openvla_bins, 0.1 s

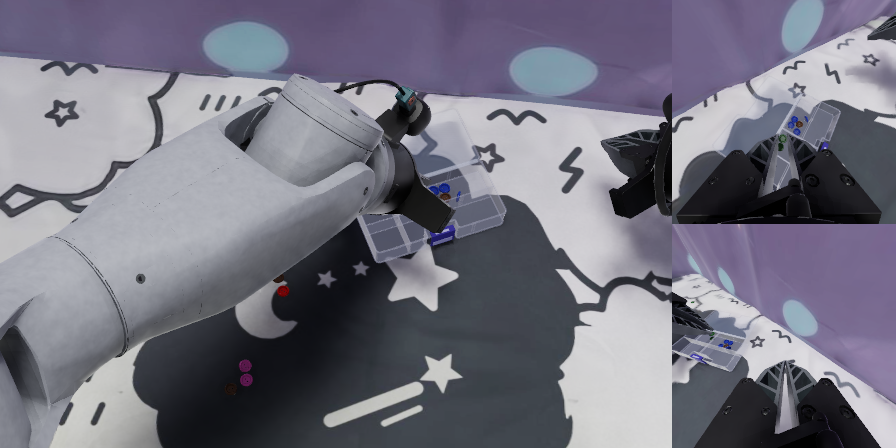R 251 -72 924, -45 -26 86, 82 -50 28, 0. L 66 -33 947, 35 3 94, 77 56 -31, 10. Camera 842, 0 -49 -87

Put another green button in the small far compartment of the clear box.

128 128 128 128 128 128 0 128 128 128 128 128 128 81
